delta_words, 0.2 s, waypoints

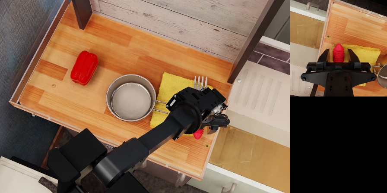R 105 731 182, 2 100 1, -100 2 9, 35. Camera 765, 0 95 32, 100 0 0

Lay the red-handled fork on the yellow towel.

R left 1 down 2 near 1 tipaway 0 open 1
